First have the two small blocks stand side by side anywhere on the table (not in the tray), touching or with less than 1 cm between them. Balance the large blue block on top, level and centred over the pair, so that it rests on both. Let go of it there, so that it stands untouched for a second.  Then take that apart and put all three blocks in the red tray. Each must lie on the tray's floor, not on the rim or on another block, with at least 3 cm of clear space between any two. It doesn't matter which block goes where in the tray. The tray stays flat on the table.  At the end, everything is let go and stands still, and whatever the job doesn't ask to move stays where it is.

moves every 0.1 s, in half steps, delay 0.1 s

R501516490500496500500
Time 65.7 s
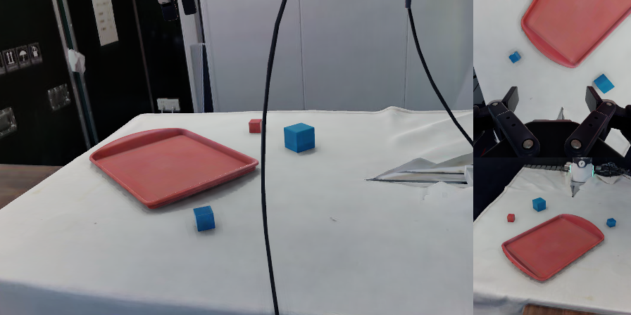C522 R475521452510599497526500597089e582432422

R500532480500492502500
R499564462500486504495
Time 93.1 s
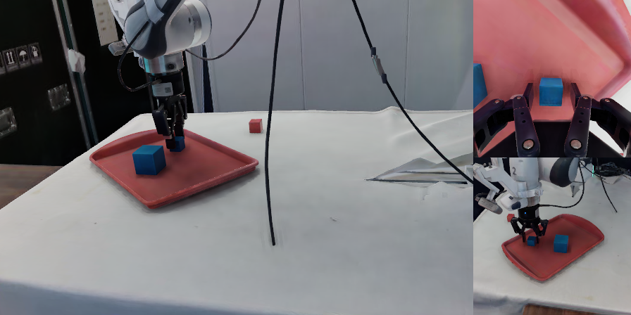C522 R454594505500600500528500596052e539474439

R530440512
R557438525
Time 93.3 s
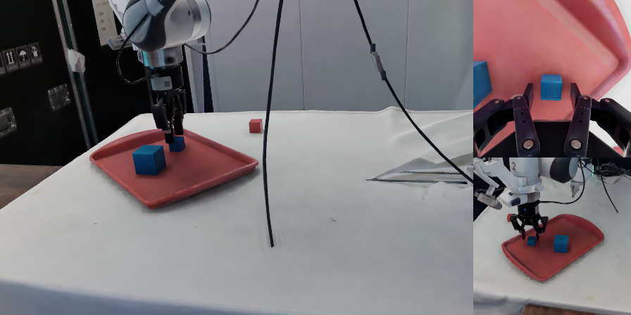C522 R455587506500600501528499596052e541470438

R594462541498500500505
R605482548498498500505
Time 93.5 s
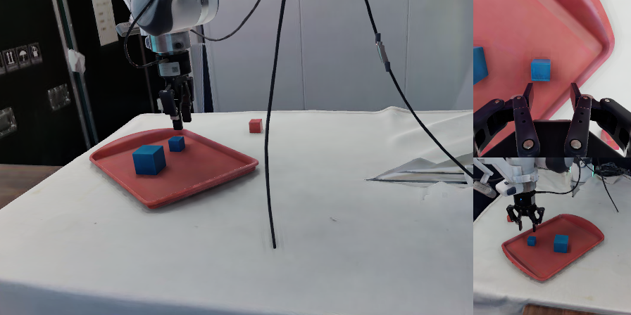C522 R465582510500600500528500596053e545464439

R611502551500498500507
R609504551
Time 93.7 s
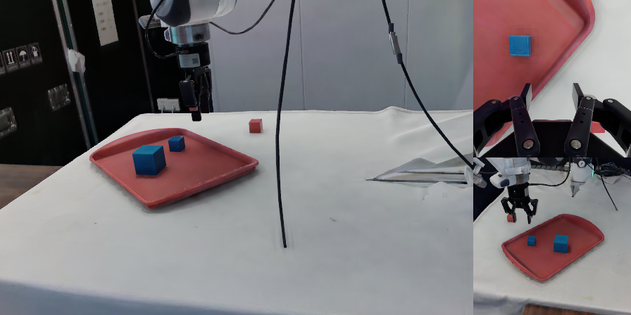C522 R477582516501600500528500596058e549459440

R602502546500496502505
R598504544
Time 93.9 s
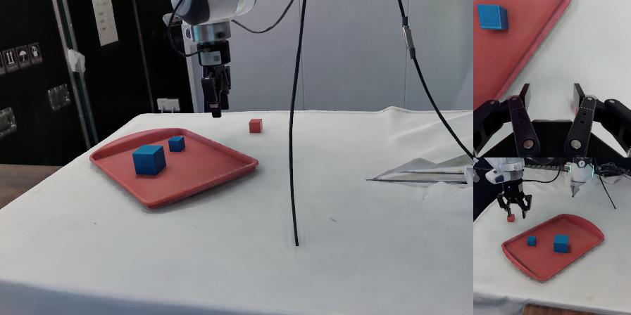C522 R488582521501600500527500596060e553456442

R579514537
R562522529
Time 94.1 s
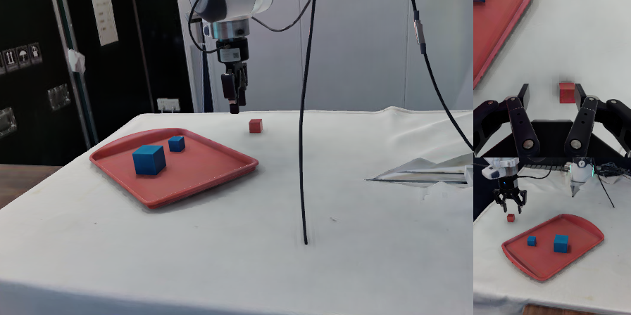C522 R498583526501600500527500596063e555454444

R532526514
R513524508
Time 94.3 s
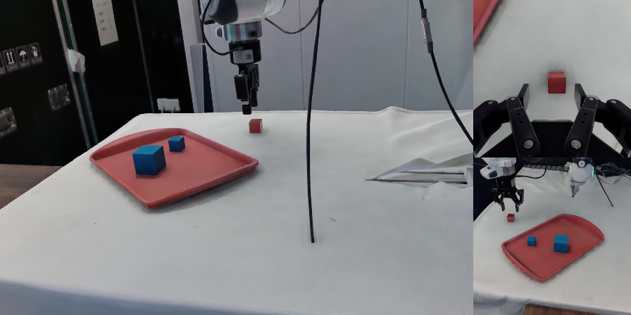C522 R502586527501600500527500596063e556454445

R499516504
R496506502
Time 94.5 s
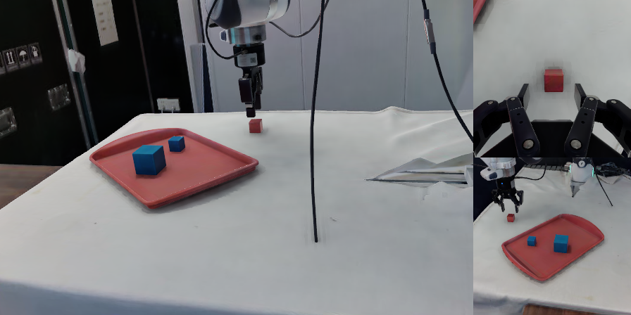C522 R503588527501600500526500596063e556454445

R496498502
R496498502
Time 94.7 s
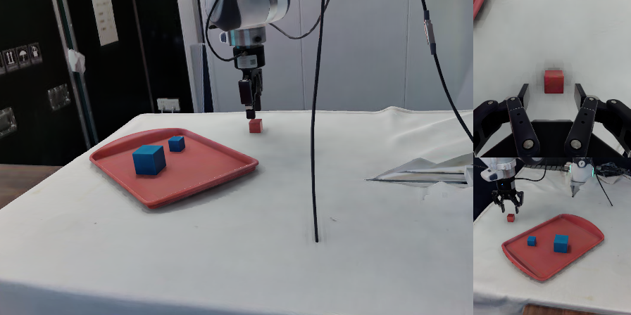C522 R502587527500600500526500596063e556454445

hold
hold
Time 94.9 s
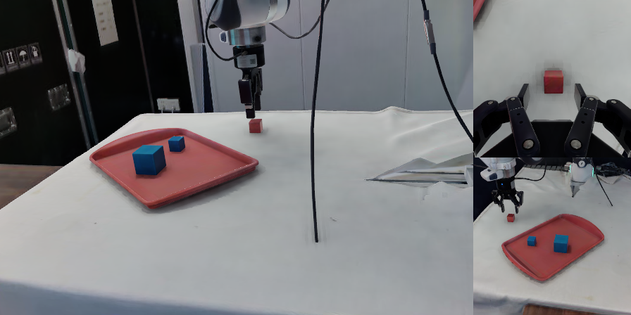C522 R502587528500600500526500596063e556454446

hold
hold
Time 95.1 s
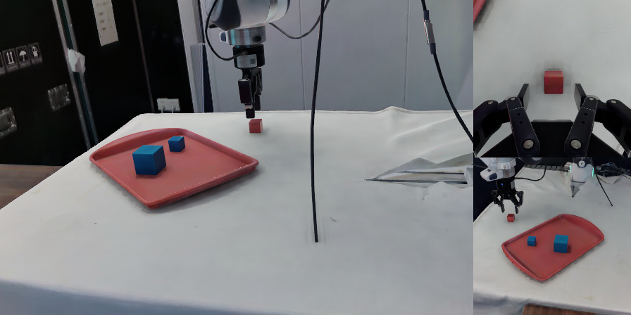C522 R502587528500600500526500596063e556454446

hold
hold
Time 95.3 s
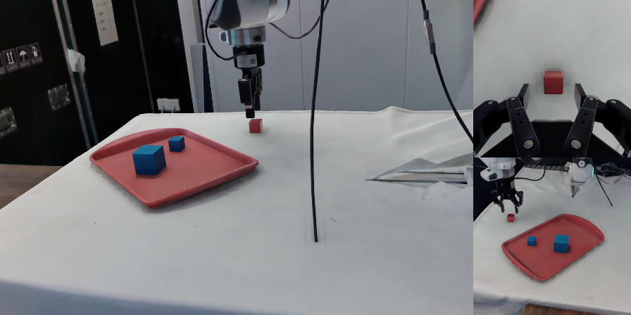C522 R502587528500600500526500596063e556454446

R500514500
R500526502
R500536502502500500495
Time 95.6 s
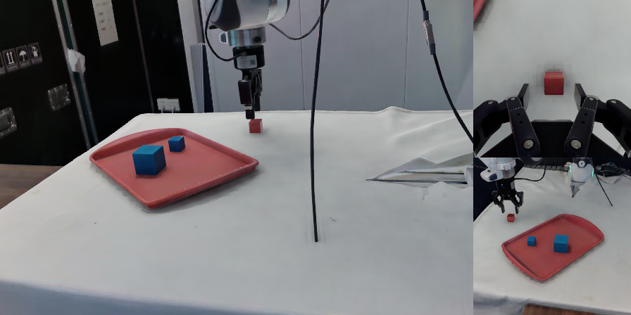C522 R502590527500600499526501596063e555456446

R498536502502500500495
R498524500
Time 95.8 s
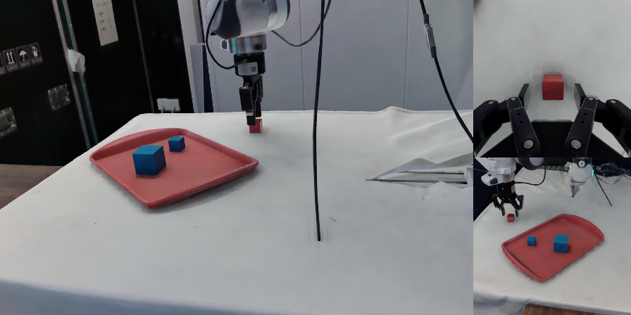C522 R502594527500600500526500596058e553458447

R498516502
R500506504500500502460
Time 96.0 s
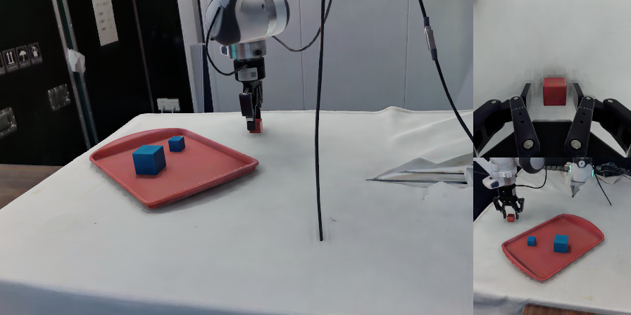C522 R502596528500600500526500596058e553459448

R498502500500500502460
R498500500500500500460
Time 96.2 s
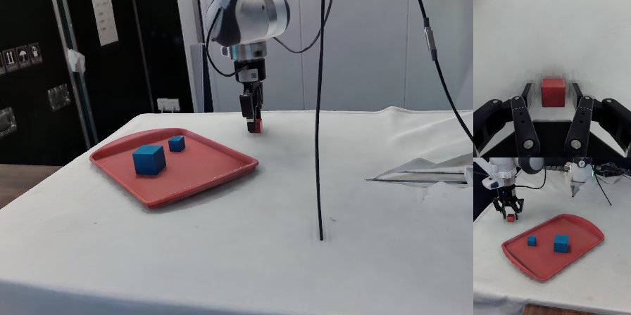C522 R502596528500600500526500596046e553459448

R500500500500500500460
R500500500500500500464
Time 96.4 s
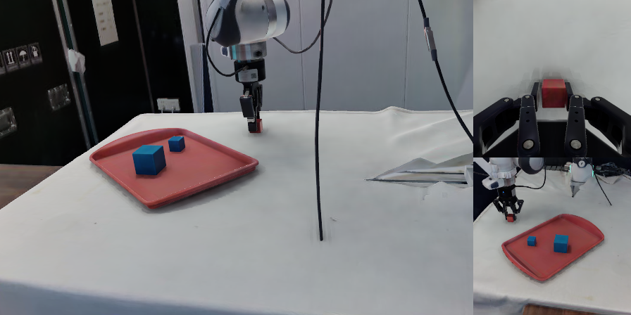C522 R502596528500600500526500596030e553459448

R502500500500500500471
R500500500500500500471
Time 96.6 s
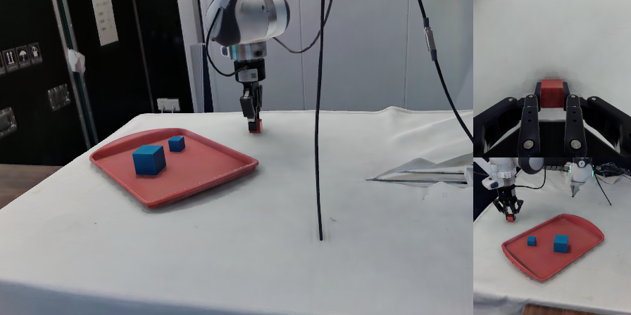C522 R502596528500600500526500596030e553459448

R500500500500500500471
R500480498
R498460496
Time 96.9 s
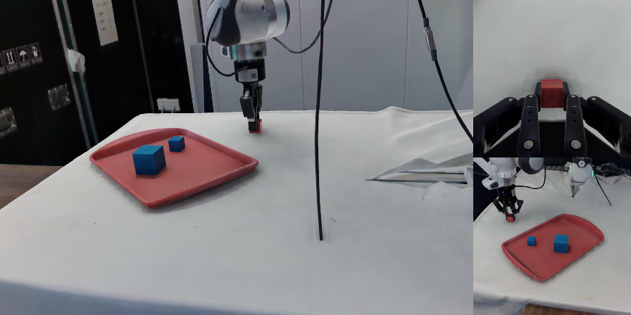C522 R502595528500600500526501596030e553458448

R480436470
R463430444
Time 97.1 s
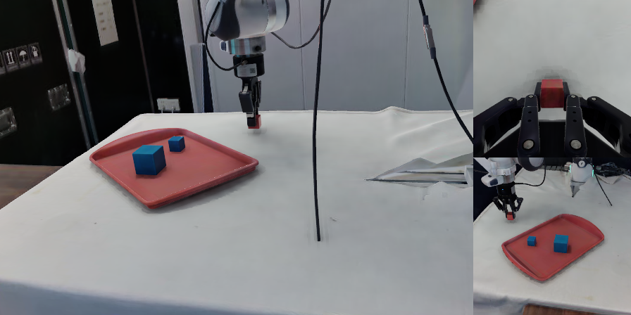C522 R500589527499600499526501596030e555455445

R441452415
R432476406
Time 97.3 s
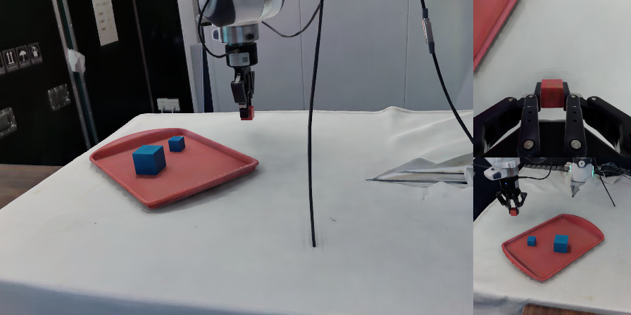C522 R494583518499600499526501597030e556452441

R432496406
R430498408
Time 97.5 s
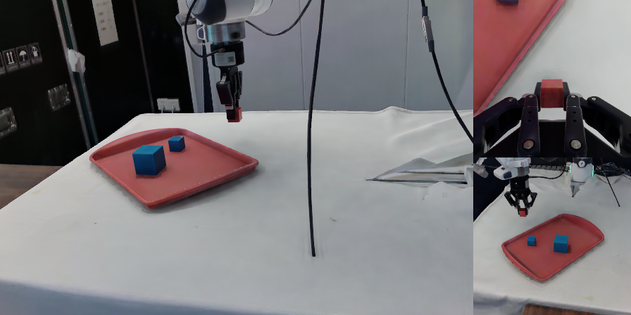C522 R486582507500600499526501597030e555451436

R431506410
R431514412
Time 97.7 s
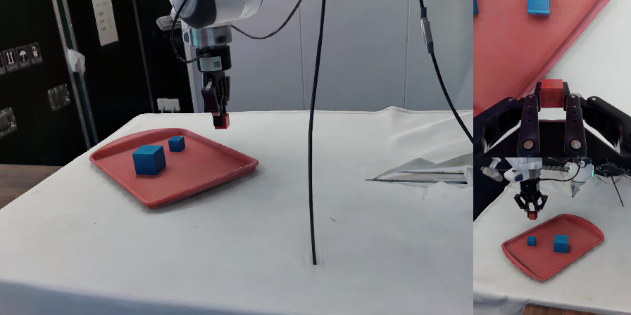C522 R479582497499600499526501597030e554452432

R445534430
R455544449
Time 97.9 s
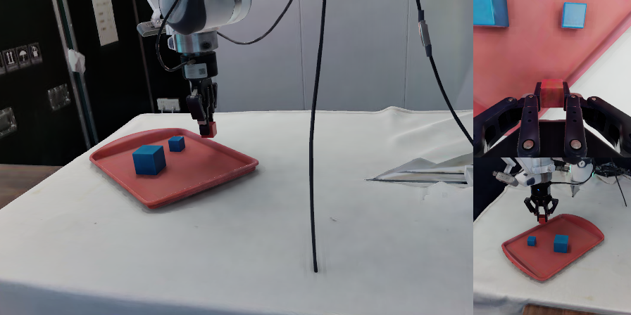C522 R472586488500600499526501597030e551454429

R475546477
R487538492
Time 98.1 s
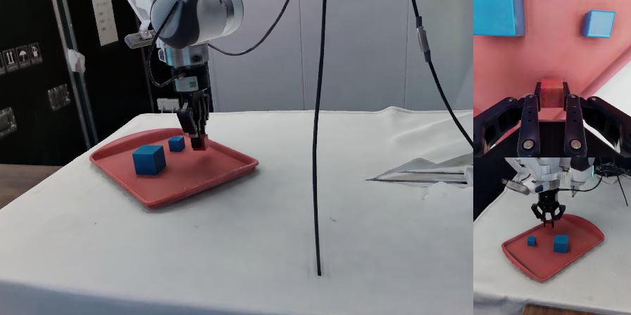C522 R469591485500600500526500597030e548456428

R494524499
R496514500
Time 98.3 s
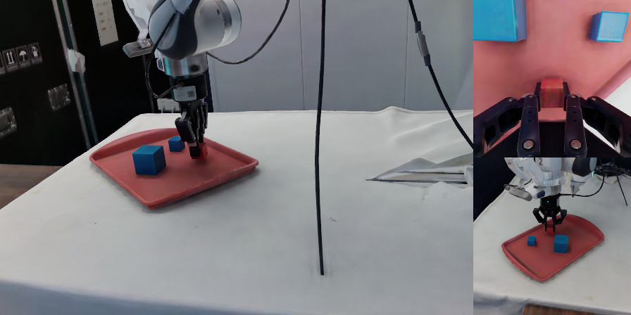C522 R469594485500600500526500596030e547458428

R496504500500500500523
R498502500500500500523
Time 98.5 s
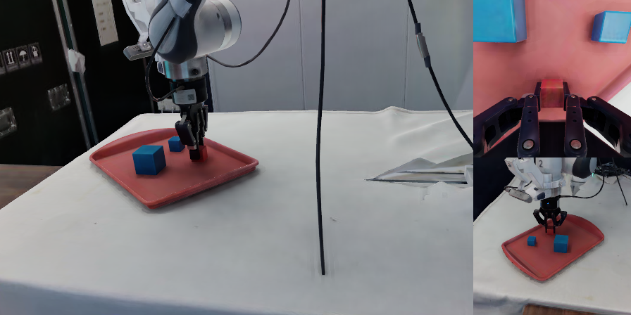C522 R469595485500600500526500596030e546459428

R498500500500500500523
R500500500500500500516
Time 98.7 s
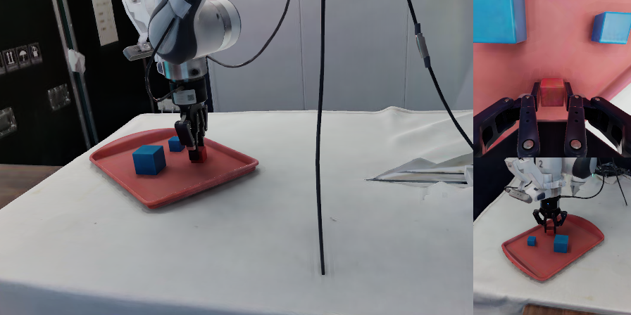C522 R469595484500600500526500596045e546459428

R500500500500500500507
hold
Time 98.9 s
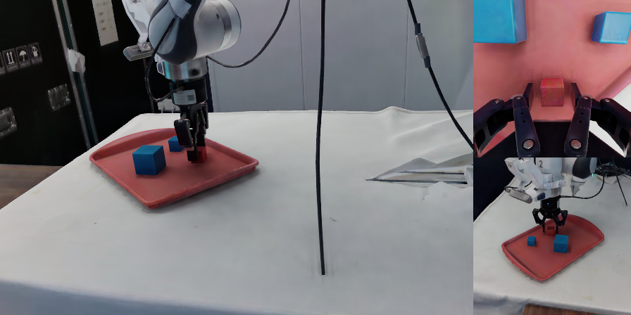C522 R469595484500600500526500596053e546459428

hold
R500480500
R500462500
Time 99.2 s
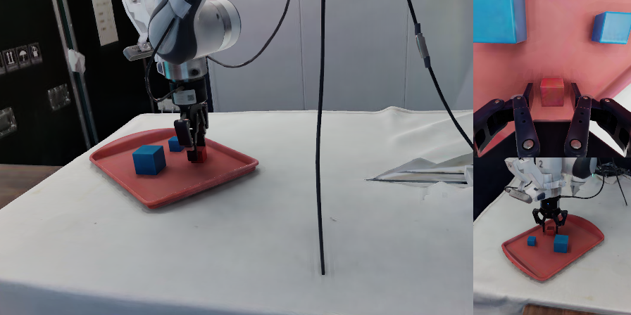C522 R469594484500600500526500596052e547458428

R502426500500500500512
R504406500502500500512
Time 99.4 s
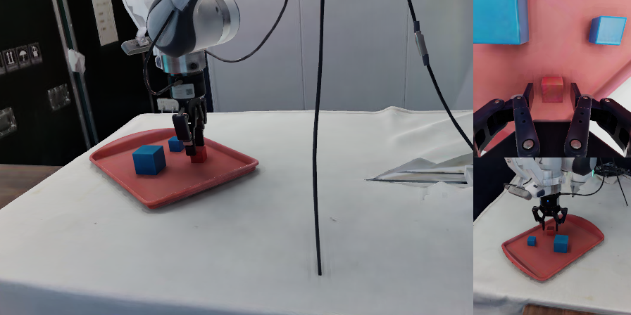C522 R468588485499600499526501597054e549455428

R506410499502500498525
R506426497502500498516
